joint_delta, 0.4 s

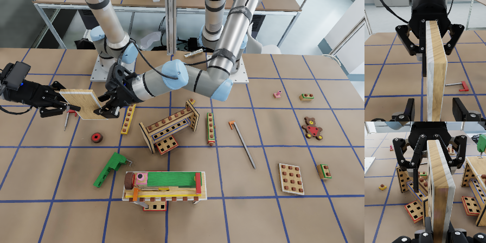R joints 58 -80 92 -60 -43 -141, 525 -310 313, 0 86 -51, 100 0 0, 17. L joints -114 -117 -89 -28 38 49, 525 -234 316, 1 -87 -50, -100 -1 -1, 51. Camera 869 24 809, -50 5 -87, 2 100 4

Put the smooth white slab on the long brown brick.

R500500500500500500483 L496493504505502496496
